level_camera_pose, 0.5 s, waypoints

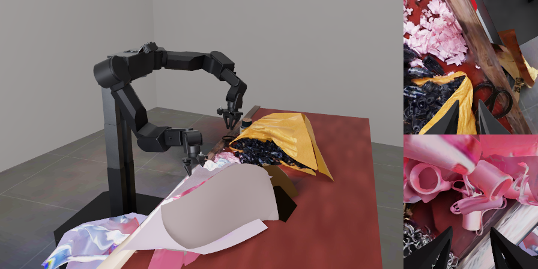R -21 758 1537, 11 95 -31, -95 1 -31, 48. L 149 691 2000, -13 99 -11, -66 0 75, 24. Camera 819, 0 34 94, 100 0 0
R495689634511595469405501469048 L537673750487599489434500575024

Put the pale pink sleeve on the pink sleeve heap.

R494699634510595469405500469048 L537672750487598488435500576025
